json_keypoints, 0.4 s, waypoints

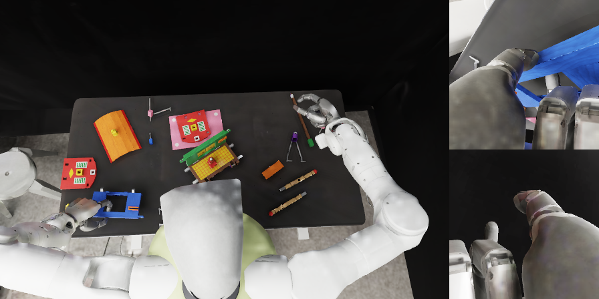R 573 -317 226, 39 86 -32, -75 50 44, 34, tips -43 -71 201, -39 -112 199, -20 -74 103, 1 -77 96, 20 -84 87. L 223 397 52, -4 -30 -95, 100 -7 -2, 17, tips -42 80 196, -41 106 197, -20 74 102, 0 76 96, 18 82 86. Camera 58 -20 1217, 33 -2 -94, -3 -100 1
{"right": {"points": [526.1, -420.3, 264.3, 592.9, -330.1, 214.0, 552.6, -303.2, 237.7], "thumb": [-42.7, -70.9, 200.8], "index": [-39.1, -111.6, 199.0], "middle": [-19.7, -74.2, 102.8], "ring": [0.9, -77.1, 96.3], "little": [20.2, -84.1, 86.8]}, "left": {"points": [228.1, 433.1, 166.2, 241.3, 396.0, 51.3, 204.5, 398.5, 52.2], "thumb": [-42.2, 80.0, 196.2], "index": [-41.2, 106.2, 197.0], "middle": [-19.6, 73.8, 101.6], "ring": [0.2, 75.7, 96.3], "little": [17.6, 81.8, 86.1]}}

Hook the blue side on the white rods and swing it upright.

{"right": {"points": [526.3, -420.5, 264.5, 594.0, -330.9, 213.7, 551.9, -302.8, 238.4], "thumb": [-42.7, -71.0, 200.7], "middle": [-19.7, -74.1, 102.8]}, "left": {"points": [322.1, 377.7, 229.2, 312.7, 302.7, 135.4, 293.5, 301.1, 140.8]}}
